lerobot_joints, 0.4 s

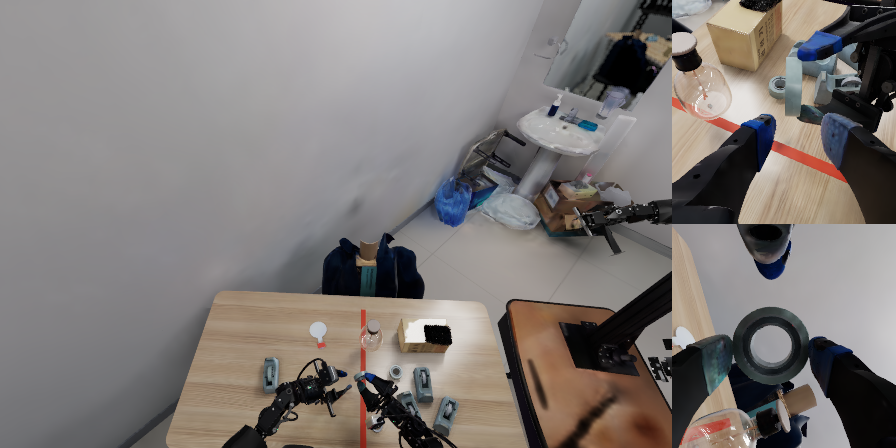R joints 1 23 -39 74 -42 -31 38, 276 8 199, 60 77 22, 16 -39 91, 47. L joints -3 -54 28 106 -40 -35 10, 264 55 220, 38 -84 -38, -91 -41 -1, 30. Camera -69 66 1278, 68 4 -73, 6 -100 -1
{"right_j1.pos": 0.7, "right_j2.pos": 23.1, "right_j3.pos": -38.7, "right_j4.pos": 73.8, "right_j5.pos": -41.7, "right_j6.pos": -31.2, "right_j7.pos": 38.1, "right_grip.pos": 50, "left_j1.pos": -3.2, "left_j2.pos": -54.1, "left_j3.pos": 27.9, "left_j4.pos": 106.2, "left_j5.pos": -40.2, "left_j6.pos": -35.1, "left_j7.pos": 10.2, "left_grip.pos": 32}

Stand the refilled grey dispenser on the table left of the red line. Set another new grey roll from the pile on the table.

{"right_j1.pos": 0.7, "right_j2.pos": 23.1, "right_j3.pos": -38.7, "right_j4.pos": 73.8, "right_j5.pos": -41.8, "right_j6.pos": -31.0, "right_j7.pos": 38.2, "right_grip.pos": 5, "left_j1.pos": -3.2, "left_j2.pos": -54.3, "left_j3.pos": 28.1, "left_j4.pos": 106.2, "left_j5.pos": -40.3, "left_j6.pos": -34.8, "left_j7.pos": 10.6, "left_grip.pos": 31}
